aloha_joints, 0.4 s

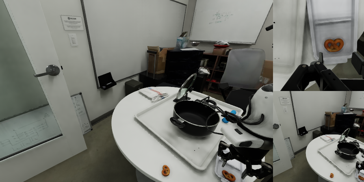R joints 11 43 1 -143 -11 185 -69, 387 101 62, 0 0 -100, -100 -1 0, 57. Camera 476 533 532, 62 -63 -47, -71 -70 -1
[0.189, 0.756, 0.009, -2.493, -0.192, 3.233, -1.203, 0.63]

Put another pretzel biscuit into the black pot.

[0.196, 0.852, -0.010, -2.431, -0.231, 3.264, -1.259, 0.63]
